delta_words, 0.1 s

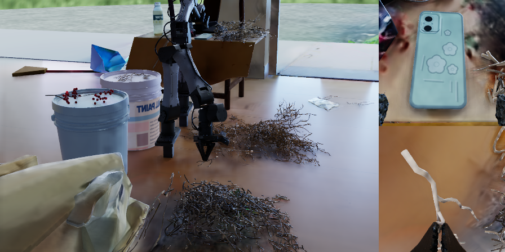R 56 726 1769, -3 93 -36, 40 -32 -86, 6. L 57 319 2781, 30 67 68, 93 -5 -36, 94. Camera 820, 0 32 95, 100 1 0

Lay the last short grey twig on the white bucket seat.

R left 7 up 11 away 19 tipaway 1 cw 2 tipleft 2 close 4 L right 0 tipaway 0 open 1
